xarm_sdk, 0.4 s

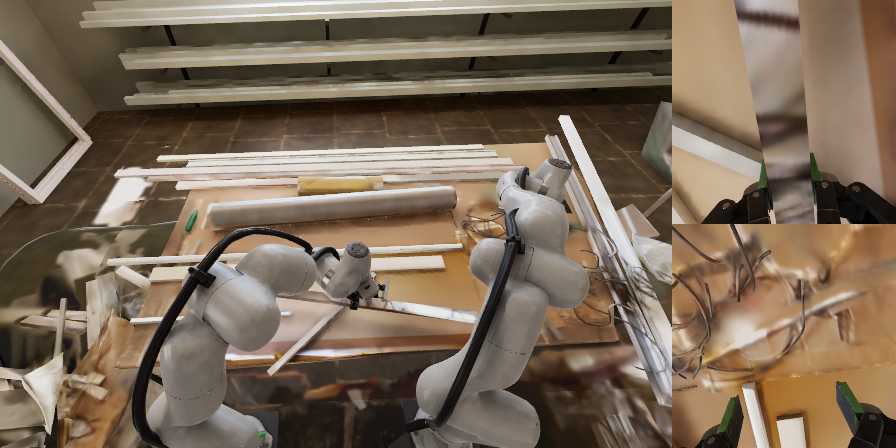R 581 -717 207, 0 1 -100, -100 4 0, 88. L 409 -82 67, -1 1 -100, -98 21 1, 34. Camera -111 -1 1145, 65 -3 -76, -7 -100 -2
right.set_servo_cartesian([581.0, -716.5, 207.5, 179.7, 0.3, -92.0])
right.set_gripper_position(850)
left.set_servo_cartesian([409.2, -82.2, 67.4, 179.5, 0.3, -102.1])
left.set_gripper_position(333)

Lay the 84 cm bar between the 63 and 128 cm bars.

right.set_servo_cartesian([580.9, -716.5, 207.4, 179.7, 0.3, -92.0])
left.set_servo_cartesian([430.0, 26.4, 62.9, 180.0, 0.2, -100.3])
left.set_gripper_position(3)
